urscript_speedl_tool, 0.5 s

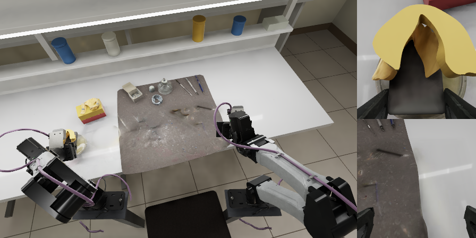R 212 736 440, -2 64 77, 100 0 2, 89. L -499 786 355, -13 75 65, 98 1 18, 54. Camera 861, -2 84 54, 100 2 0

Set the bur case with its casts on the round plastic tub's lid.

speedl(in_tool([0.000, 0.000, 0.000, 0.00, 0.00, 0.00]), a=5) # right
rq_move(0) # right
speedl(in_tool([-0.002, -0.001, 0.005, 0.01, 0.01, 0.00]), a=5) # left
rq_move(217) # left
